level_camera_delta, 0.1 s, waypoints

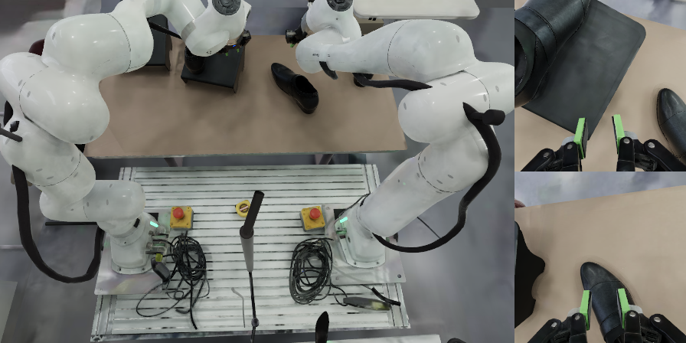R 163 795 851, -16 86 48, 99 15 5, 29. L -75 787 808, -4 89 46, 94 -13 33, 29. Camera 986, 2 92 40, 100 -2 0

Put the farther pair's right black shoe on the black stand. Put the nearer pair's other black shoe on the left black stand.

R599512512499500500505 L607516478497488498499
